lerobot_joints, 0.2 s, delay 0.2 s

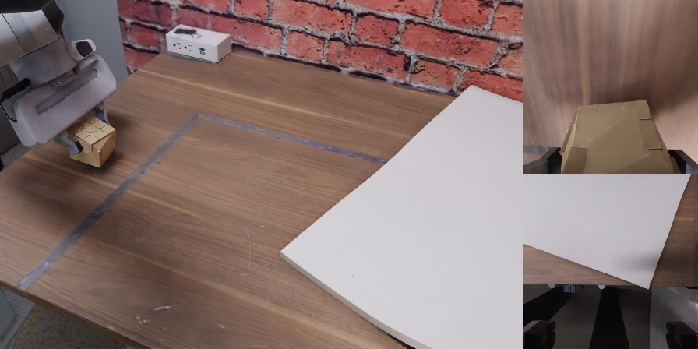R joints 0 -37 1 -159 -1 120 46, 326 -248 301, -2 -3 -100, 1 -100 3, 78. L joints 21 50 18 -86 -36 113 9, 557 583 62, -3 -41 -91, 100 3 -4, 59. Camera 73 54 546, 69 30 -66, 40 -92 0
{"right_j1.pos": 0.4, "right_j2.pos": -37.5, "right_j3.pos": 0.9, "right_j4.pos": -159.2, "right_j5.pos": -1.2, "right_j6.pos": 120.3, "right_j7.pos": 46.0, "right_grip.pos": 99, "left_j1.pos": 21.3, "left_j2.pos": 49.6, "left_j3.pos": 18.3, "left_j4.pos": -86.1, "left_j5.pos": -35.7, "left_j6.pos": 112.6, "left_j7.pos": 8.6, "left_grip.pos": 76}

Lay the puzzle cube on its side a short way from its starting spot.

{"right_j1.pos": 0.4, "right_j2.pos": -37.5, "right_j3.pos": 0.9, "right_j4.pos": -159.2, "right_j5.pos": -1.2, "right_j6.pos": 120.3, "right_j7.pos": 46.0, "right_grip.pos": 99, "left_j1.pos": 10.9, "left_j2.pos": 46.6, "left_j3.pos": 26.1, "left_j4.pos": -93.3, "left_j5.pos": -28.0, "left_j6.pos": 125.4, "left_j7.pos": -2.9, "left_grip.pos": 71}
